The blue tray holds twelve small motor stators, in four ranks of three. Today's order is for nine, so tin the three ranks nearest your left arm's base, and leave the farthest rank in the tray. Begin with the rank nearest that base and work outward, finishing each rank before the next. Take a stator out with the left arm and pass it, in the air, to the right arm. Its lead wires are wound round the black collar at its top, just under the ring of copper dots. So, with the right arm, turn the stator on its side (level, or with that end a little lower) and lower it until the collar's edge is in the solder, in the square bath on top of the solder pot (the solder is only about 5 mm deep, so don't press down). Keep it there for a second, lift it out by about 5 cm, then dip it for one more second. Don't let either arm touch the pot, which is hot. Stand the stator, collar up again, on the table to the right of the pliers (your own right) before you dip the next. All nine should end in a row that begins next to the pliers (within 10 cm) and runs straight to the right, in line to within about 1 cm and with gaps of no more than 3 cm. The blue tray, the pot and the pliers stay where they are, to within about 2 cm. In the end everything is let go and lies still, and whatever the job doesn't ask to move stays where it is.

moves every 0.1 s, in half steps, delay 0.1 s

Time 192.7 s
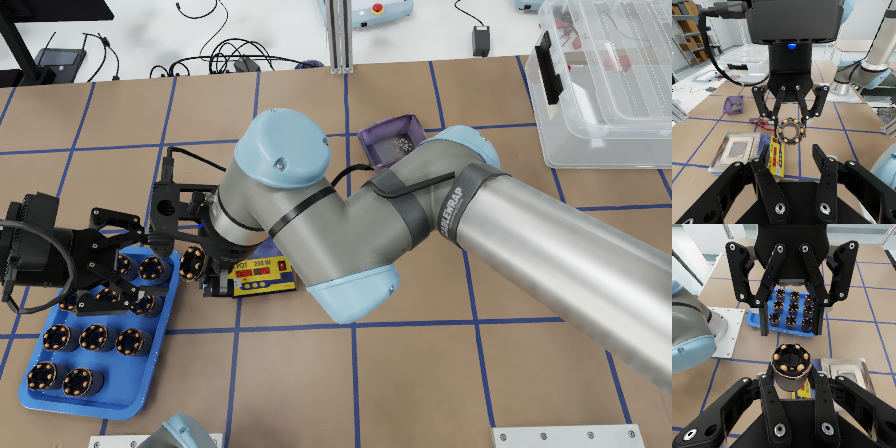C565 R441634293447585494489500599051 L432627293578561508511500401070

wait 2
L494506500502502501500
L478524495506508507500
L453550487512518516500
L422582478517530527500
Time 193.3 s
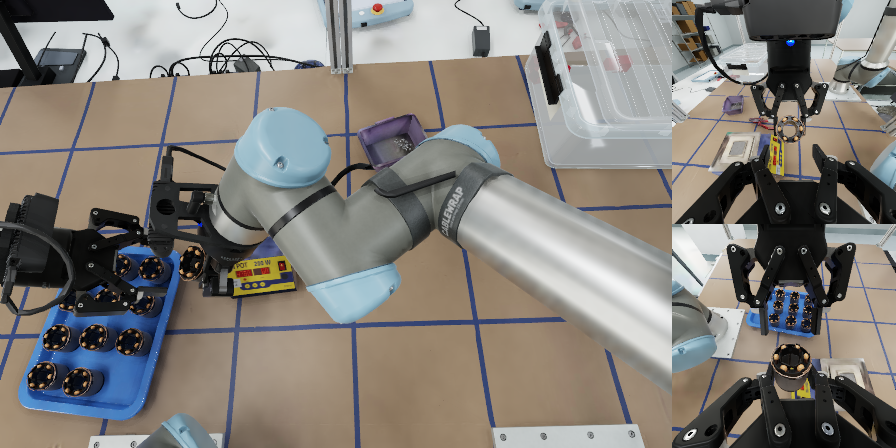C565 R441634293447585494489500599051 L431628292577563508509502400070

L390612466523542535500
L360636453525554543500
L336652438526566547500
L316662425525574549500
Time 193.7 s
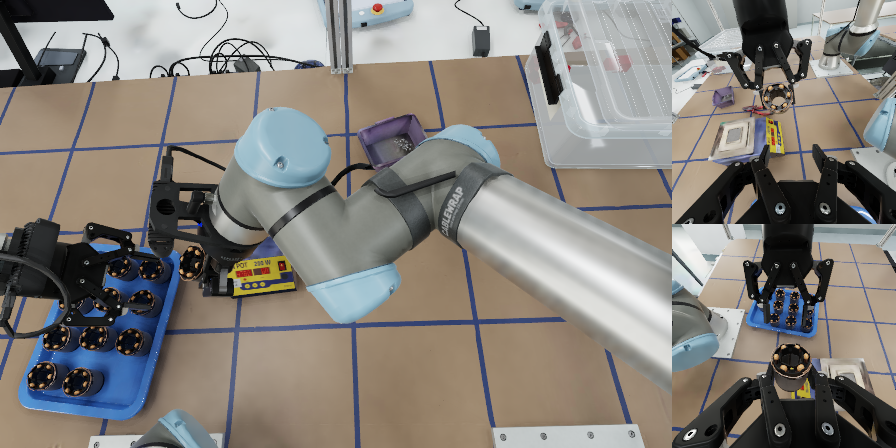C565 R441634293447585494489500599051 L419640289569572502493510401070

L302662411521580550500
L346624427514562538500
L342616420509564537500
L342608414504566534500
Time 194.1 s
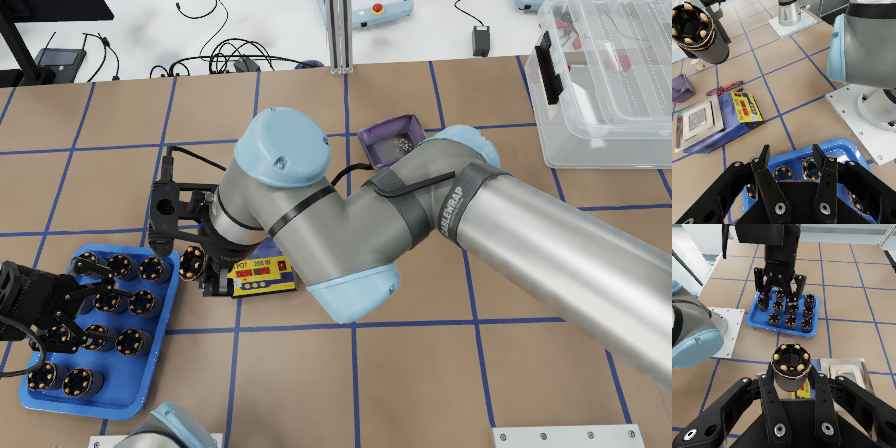C565 R441634293447585494489500599051 L396660279551586490459514410070

L337604403500568533500
L338596398496568532500
L354582403492564527500
L379564413491554521500
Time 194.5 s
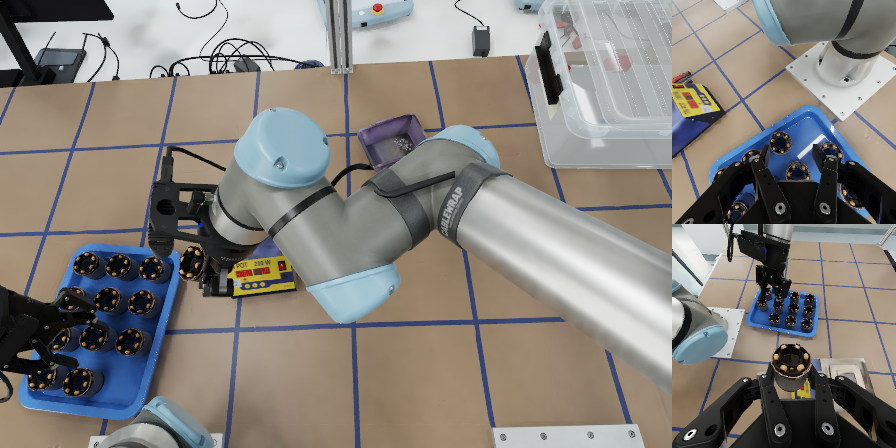C565 R441634293447585494489500599051 L376672268534592479434507425070

L411546434493540514500
L444528456494526510500
L467518473497514505500
L484510485499508502500
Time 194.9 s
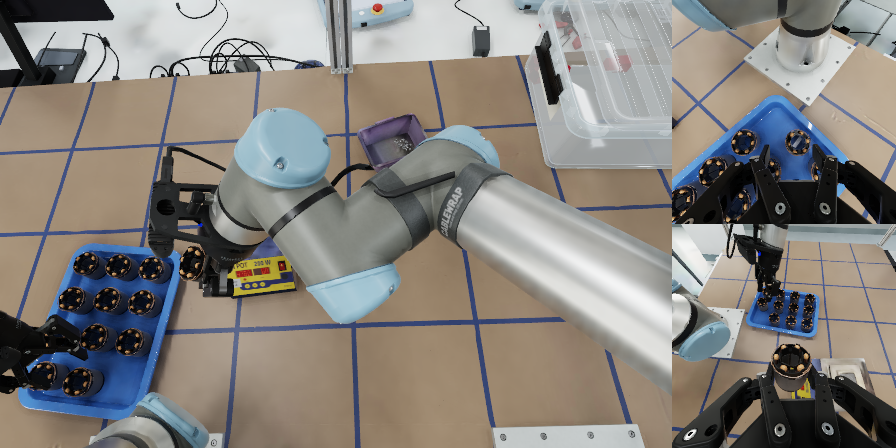C565 R441634293447585494489500599051 L367677261525593472423501436070

L492506494
L497504497
hold
hold
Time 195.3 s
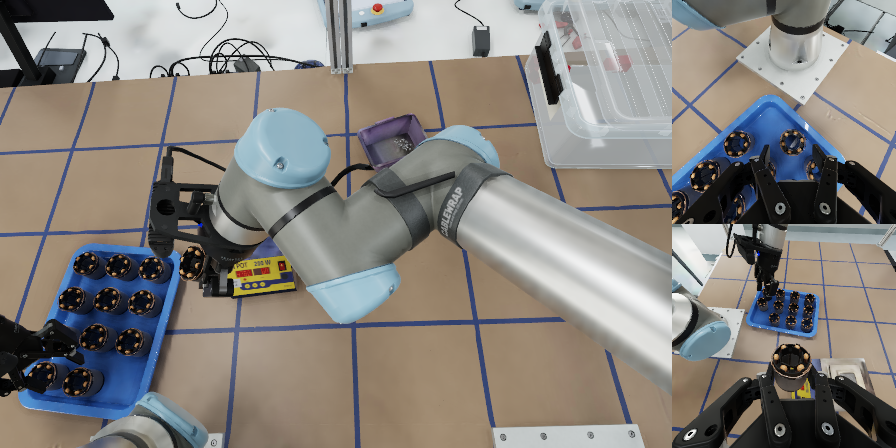C565 R441634293447585494489500599051 L365677260523593471421500438070

R501504504502498500490
R502514516511494493490
R504528534521486486490
R506544556536476479490
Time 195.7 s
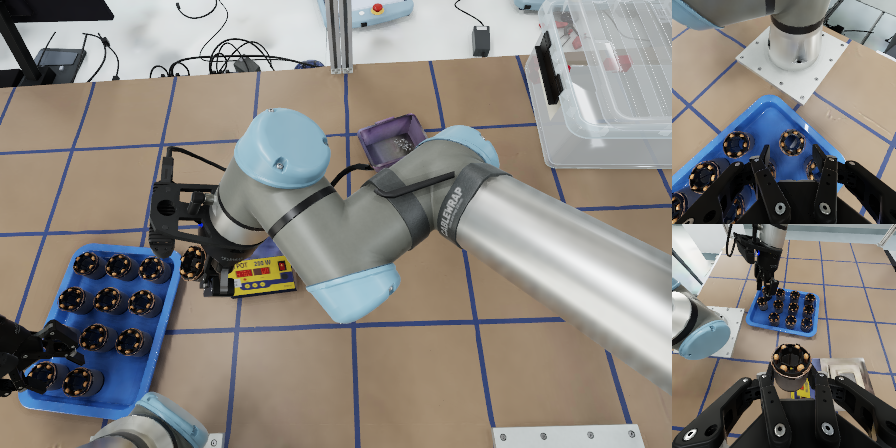C565 R441635294449586495488498599051 L365678259523593471421500438070

R508554581548466469490
R511566602560456458490
R516570620567446448490
R519570633571438439490
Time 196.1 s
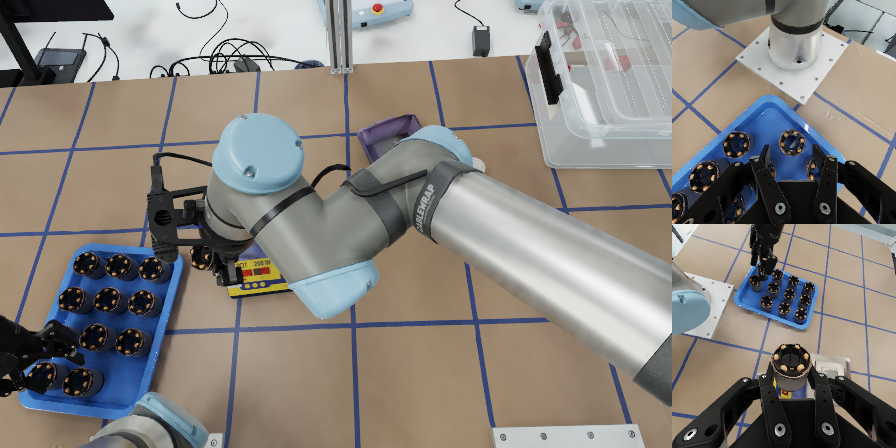C565 R442643304461592507472481594051 L365678259523593471421500438070

R521564641573432430490
R522556645574428424490
R521544643570428418490
R520532637567428413490
